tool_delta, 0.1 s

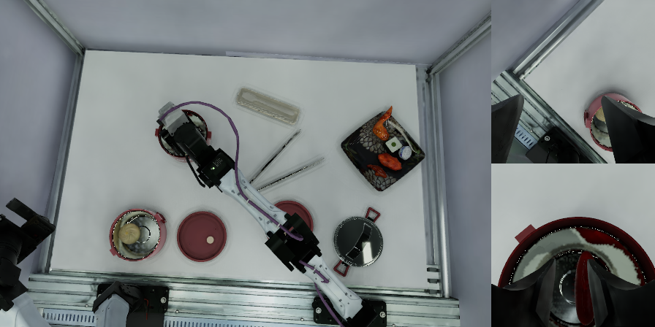R -202 925 295, -61 46 64, 72 -1 69, 38. L -490 753 2, -43 77 47, 73 0 68, 89. Camera 1009, 0 98 21, 100 0 0

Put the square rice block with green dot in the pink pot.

R512501494500502500501 L500500500500500500501
